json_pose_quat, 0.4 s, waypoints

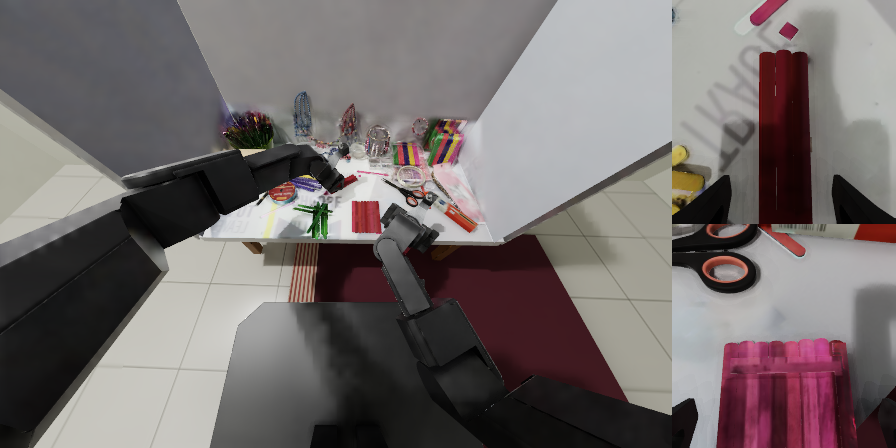R 504 -202 33, 50 -45 -74, -68 -73 -2, 99. L 685 23 27, 30 -44 -85, -82 -57 1, 57. Base. Camera 219 26 528, 51 0 -86, 0 -100 0
{"right": {"position": [0.504, -0.202, 0.033], "rotation": [0.124, 0.866, -0.346, 0.339], "gripper": 0.099}, "left": {"position": [0.685, 0.023, 0.027], "rotation": [0.134, 0.853, -0.442, 0.244], "gripper": 0.057}, "base": [0.000, 0.000, 0.000]}

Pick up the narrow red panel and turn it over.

{"right": {"position": [0.505, -0.203, 0.031], "rotation": [0.126, 0.869, -0.340, 0.338], "gripper": 0.100}, "left": {"position": [0.686, 0.022, 0.029], "rotation": [0.131, 0.852, -0.444, 0.244], "gripper": 0.056}}
